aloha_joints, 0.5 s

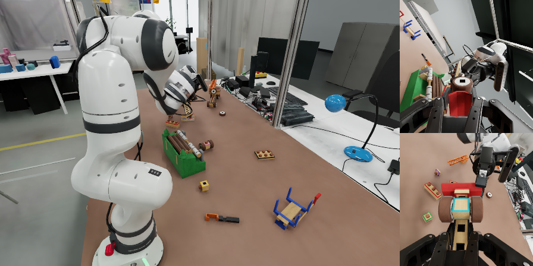R joints 55 8 -2 -127 -59 177 20, 352 56 259, 44 51 -73, 88 -11 46, 32. L joints 3 25 -19 -122 -78 86 82, 400 138 280, -42 -90 10, -38 27 88, 44. Camera 53 -936 716, 30 79 -53, 93 -36 0
[0.061, 0.441, -0.338, -2.124, -1.364, 1.503, 1.434, 0.51, 0.964, 0.133, -0.030, -2.213, -1.022, 3.082, 0.349, 0.37]

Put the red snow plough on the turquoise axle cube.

[0.056, 0.444, -0.350, -2.122, -1.373, 1.515, 1.432, 0.04, 0.965, 0.134, -0.030, -2.213, -1.023, 3.082, 0.349, 0.00]
